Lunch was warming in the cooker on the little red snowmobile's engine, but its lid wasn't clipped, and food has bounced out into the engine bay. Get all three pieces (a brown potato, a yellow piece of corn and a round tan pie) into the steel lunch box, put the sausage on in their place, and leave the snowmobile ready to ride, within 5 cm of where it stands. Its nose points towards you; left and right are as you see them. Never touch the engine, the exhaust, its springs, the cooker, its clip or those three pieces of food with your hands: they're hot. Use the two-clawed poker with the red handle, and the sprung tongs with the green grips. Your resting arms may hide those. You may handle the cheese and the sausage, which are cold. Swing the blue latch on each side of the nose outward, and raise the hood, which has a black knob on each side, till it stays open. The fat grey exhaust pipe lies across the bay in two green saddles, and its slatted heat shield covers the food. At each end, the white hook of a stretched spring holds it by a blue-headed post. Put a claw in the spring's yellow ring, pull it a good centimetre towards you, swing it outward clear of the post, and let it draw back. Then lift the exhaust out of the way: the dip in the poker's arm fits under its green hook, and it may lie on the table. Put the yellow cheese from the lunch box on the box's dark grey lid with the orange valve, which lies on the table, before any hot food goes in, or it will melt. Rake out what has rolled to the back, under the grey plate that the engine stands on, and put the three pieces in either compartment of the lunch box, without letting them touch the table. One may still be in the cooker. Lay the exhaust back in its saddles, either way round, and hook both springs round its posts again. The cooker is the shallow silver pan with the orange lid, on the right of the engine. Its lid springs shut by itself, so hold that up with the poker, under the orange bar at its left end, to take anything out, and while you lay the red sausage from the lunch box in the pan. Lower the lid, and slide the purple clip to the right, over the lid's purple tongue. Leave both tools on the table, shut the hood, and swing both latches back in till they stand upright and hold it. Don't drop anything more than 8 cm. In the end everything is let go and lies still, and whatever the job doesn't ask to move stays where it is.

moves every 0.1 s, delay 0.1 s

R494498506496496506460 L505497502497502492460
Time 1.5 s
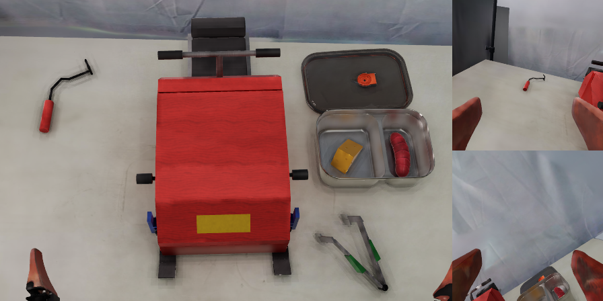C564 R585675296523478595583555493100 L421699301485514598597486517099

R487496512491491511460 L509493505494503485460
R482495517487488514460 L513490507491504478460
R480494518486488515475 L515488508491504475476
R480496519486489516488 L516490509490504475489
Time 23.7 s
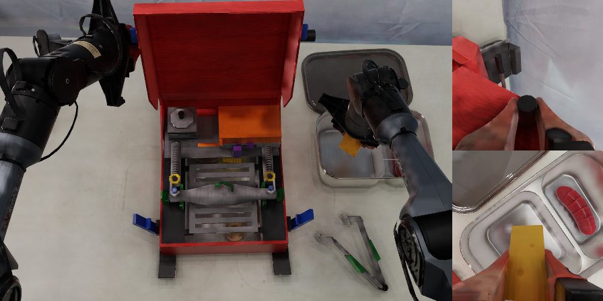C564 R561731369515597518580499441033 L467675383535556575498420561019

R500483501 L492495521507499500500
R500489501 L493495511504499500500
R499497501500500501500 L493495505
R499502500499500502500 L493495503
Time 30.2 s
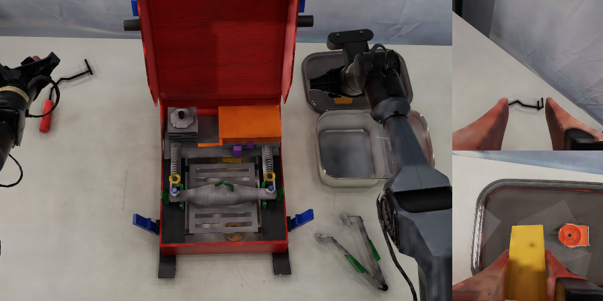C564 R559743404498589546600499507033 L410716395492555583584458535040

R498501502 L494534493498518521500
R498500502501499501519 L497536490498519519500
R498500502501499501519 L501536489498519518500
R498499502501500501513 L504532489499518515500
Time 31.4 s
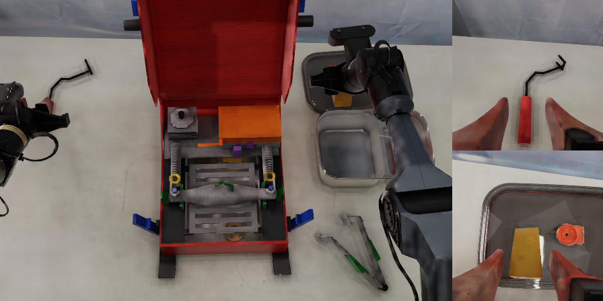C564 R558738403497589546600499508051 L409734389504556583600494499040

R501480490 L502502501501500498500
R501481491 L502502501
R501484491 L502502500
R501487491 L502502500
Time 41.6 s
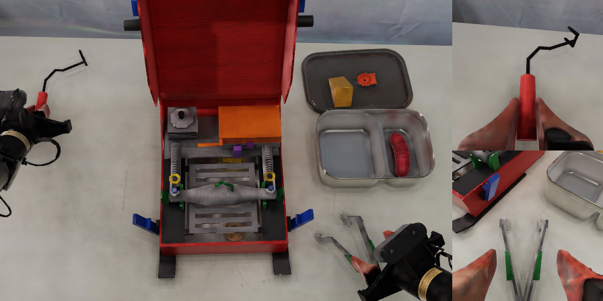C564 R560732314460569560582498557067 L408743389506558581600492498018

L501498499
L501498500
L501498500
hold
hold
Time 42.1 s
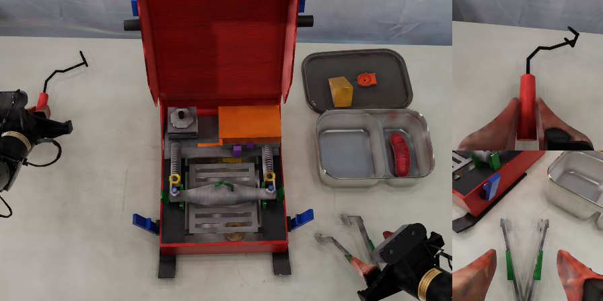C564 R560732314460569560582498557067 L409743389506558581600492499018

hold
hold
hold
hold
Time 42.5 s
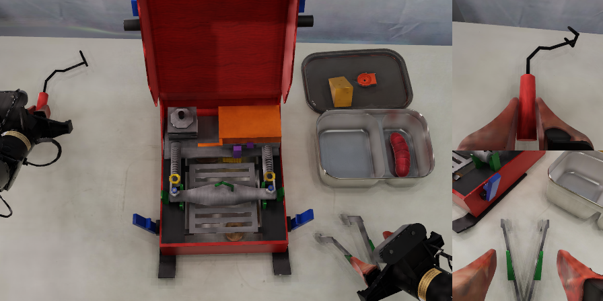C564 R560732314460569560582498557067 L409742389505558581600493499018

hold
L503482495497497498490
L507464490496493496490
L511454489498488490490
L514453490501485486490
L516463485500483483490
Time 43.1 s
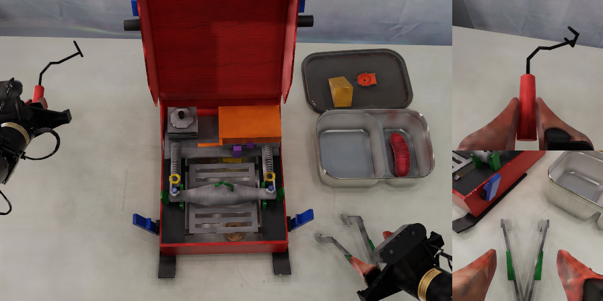C564 R560732314460569560582498557067 L411731387502559580599488507018

L518469480498481482490
L520474475496481481490
L522476472495482480490
L523480470495484480490
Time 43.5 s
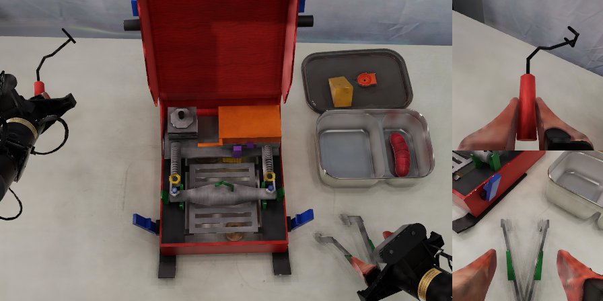C564 R560732314460569560582498557067 L417719380497561579592470527018

L524483468495486481490
L517489477496490486490
L518489478497490485490
L521486477498490483490
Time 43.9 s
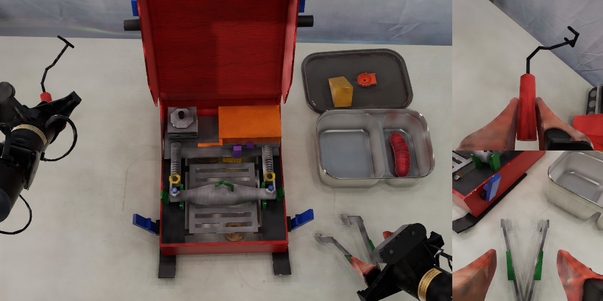C564 R560732314460569560582498557067 L425712371497565576580456541018

L517489482498492486490
L518491479497492485490
L521493474495492485490
L520494475495493486490
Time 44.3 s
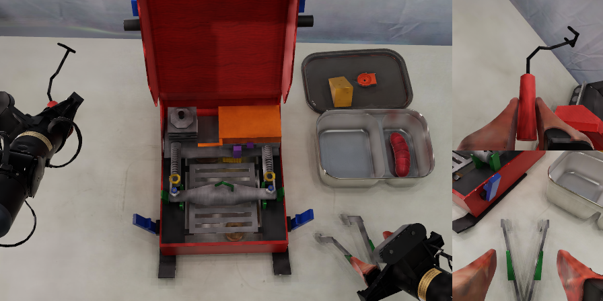C564 R560732314460569560582498557067 L431708364501568574568445549018

L523496474494493484490
L526498473493493483490
L522500478493494486490
L525498483493493484490
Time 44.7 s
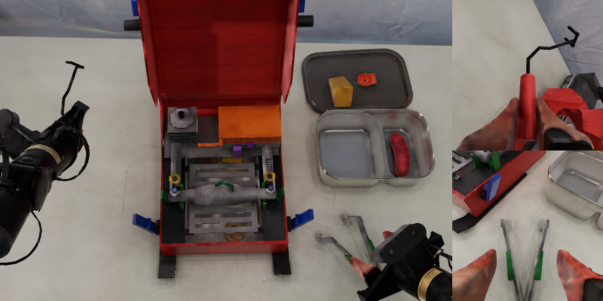C564 R560732314460569560582498557067 L439706355508572569553438558018

L530495486494493482490
L536495484493492480490
L539494482492492479490
L539495480490493479490
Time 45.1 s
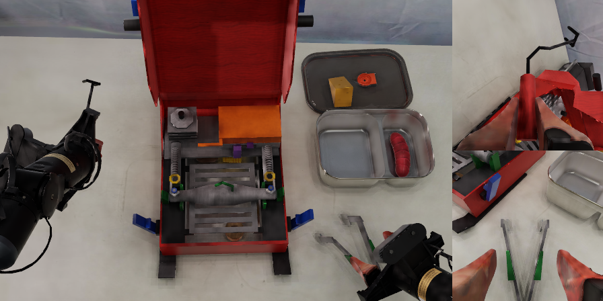C564 R560732314460569560582498557067 L449705349516575564536435567018

L538495478489493479490
L527495485492495485490
L526495484492495486490
L529495482491495486490
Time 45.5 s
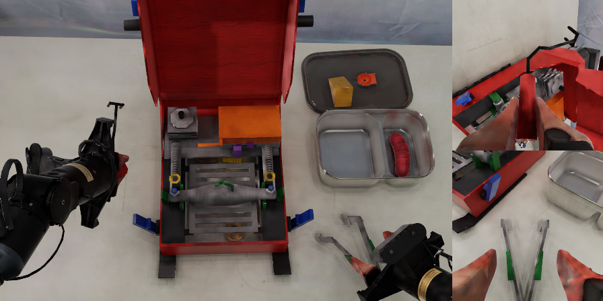C564 R560732314460569560582498557067 L460704341527578557518438576018

L524495485492496488490
L526494482491496487490
L529493479489497486490
L525493482491497488490
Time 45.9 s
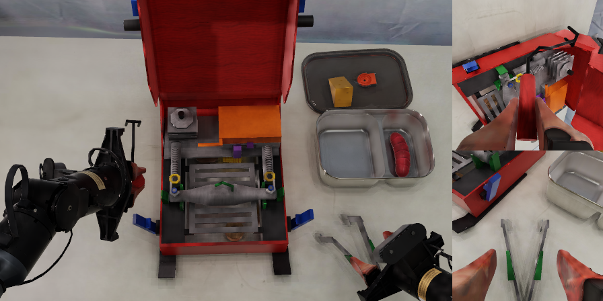C564 R560732314460569560582498557067 L468703335536579550507444583018

L526493479489497488490
L526493478489497488490
L524493479490497489490
L521493481490498490490
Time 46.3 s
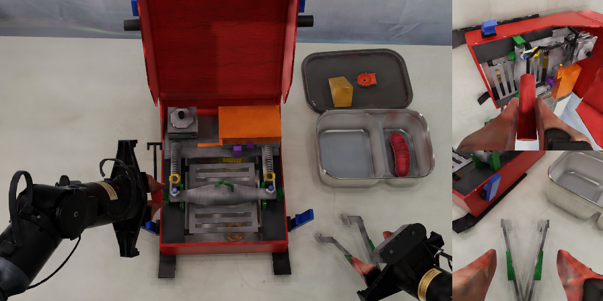C564 R560732314460569560582498557067 L476701327545579541498455589018

L517494484492498492490
L514494486493499494490
L512494489494499495490
L508496493496499497490
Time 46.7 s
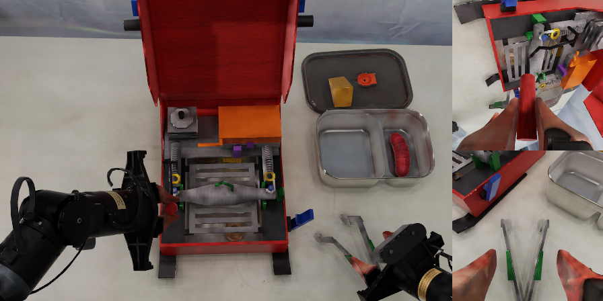C564 R560732314460569560582498557067 L482700321551579535493463593018

L507496495497499497490
L507496496497499497490
L507496495496499497490
L506497496497499497490
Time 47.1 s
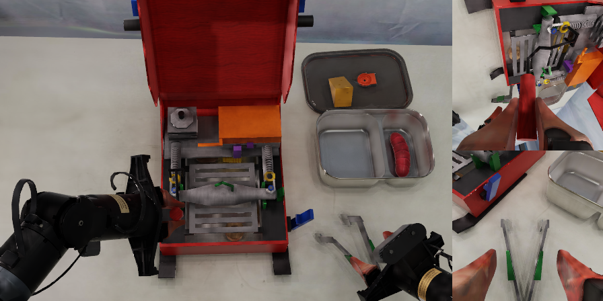C564 R560732314460569560582498557067 L484699319553578533491467594018

L504497498
L502498500
L501500503
L500501506501500500490
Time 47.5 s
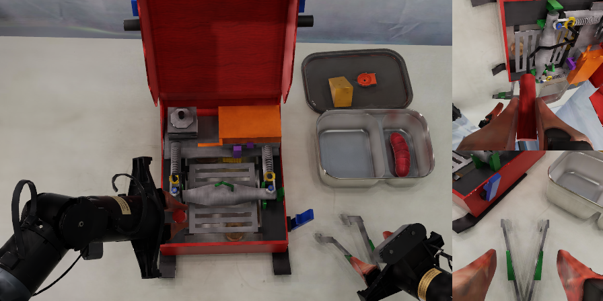C564 R560732314460569560582498557067 L485698318554578532490469594018

L500501506
L500501505
L500501505
L500502505
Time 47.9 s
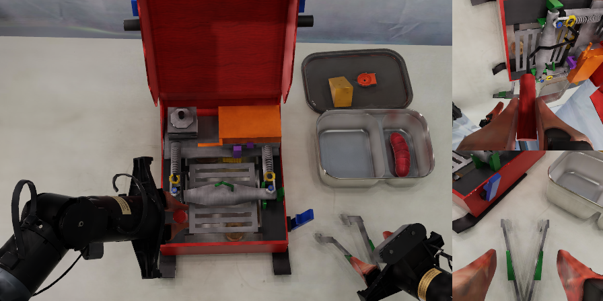C564 R560732314460569560582498557067 L485698318555578531491468594018

L500502505
L500502505
L500502505
L500502505
L500502505
L500501504
L500501503
L500500502
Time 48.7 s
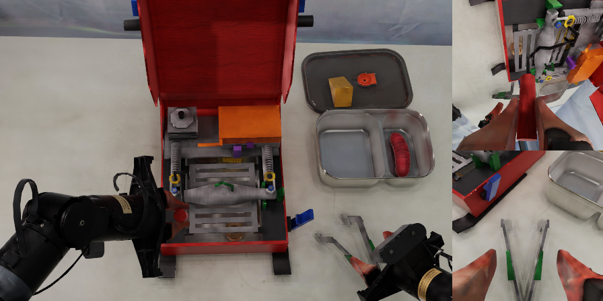C564 R560732314460569560582498557067 L485699319554578532491468594018

L500500502
L500500502
L500500502
L500500502
L500500502
L500500502
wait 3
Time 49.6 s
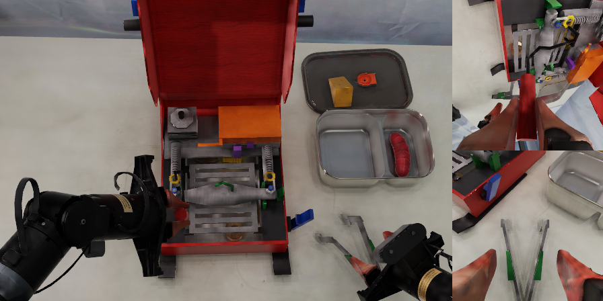C564 R560732314460569560582498557067 L485699319554578532491468594018

hold
L496504500498500500490
L494509499496501500490
L495509498497501500490
L497507495497502500490
L500513494
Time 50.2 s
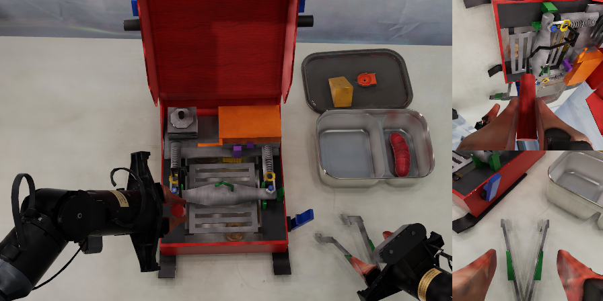C564 R560732314460569560582498557067 L484699321555577532489468594018

L503520494499502501490
L503518495
L502511497
L502505496
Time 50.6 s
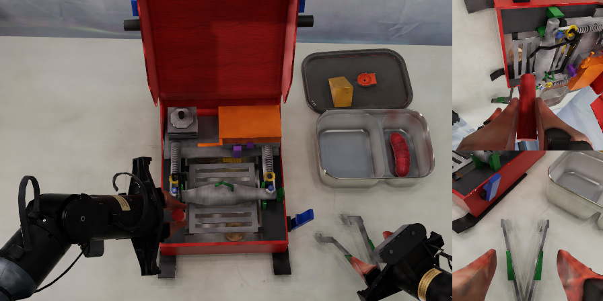C564 R560732314460569560582498557067 L484703320554578531490469595018

L501504496
L501505491
L500505487500500500490
L501506483
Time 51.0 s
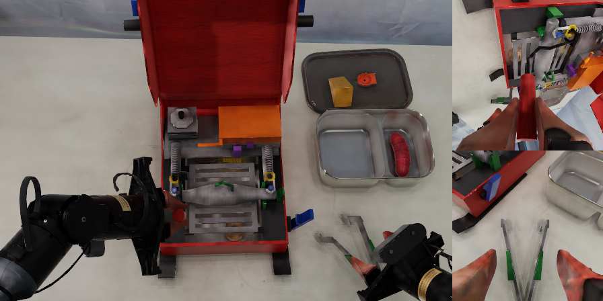C564 R560732314460569560582498557067 L484704320554578532490468594018

L502508480
L501507477
L500506474497501501490
L500505476496502501490
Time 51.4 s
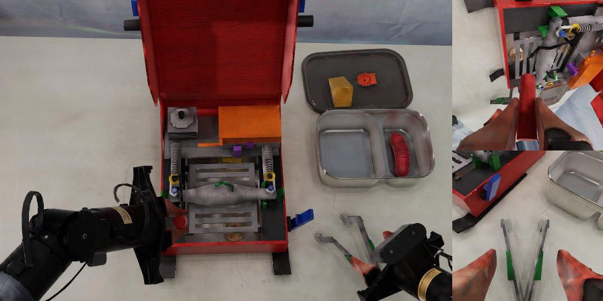C564 R560732314460569560582498557067 L484705318554576536489465593018

L500504480496502500490
L495504482495502500490
L489504483494502500490
L486504483494502499490
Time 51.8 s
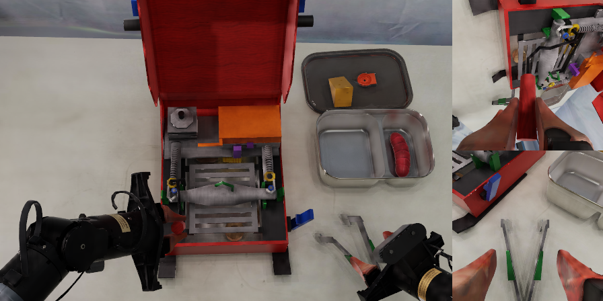C564 R560732314460569560582498557067 L483705316554576536489464593018

L485504483494503499490
L490504482494503499490
L495504482494503500490
L500503496495502500490
